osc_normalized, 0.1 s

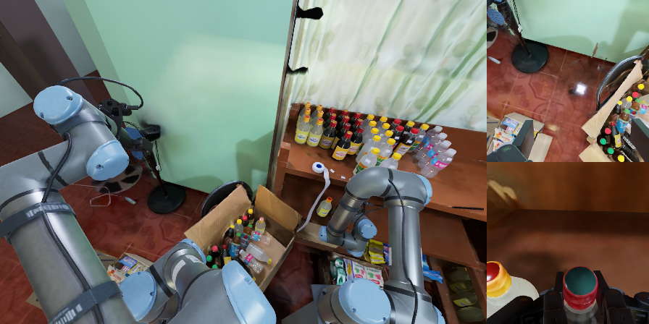R 553 -601 169, 81 -14 -57, -17 -98 -1, 29. L 376 395 746, 48 0 -88, 2 -100 1, 88. Camera -109 41 1237, 68 -1 -74, 1 -100 3

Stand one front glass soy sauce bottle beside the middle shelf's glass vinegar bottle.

[-0.004, 0.002, -0.023, 0.000, 0.000, 0.000, 0.99, 0.000, 0.000, 0.000, 0.000, 0.000, 0.000, -1.00]
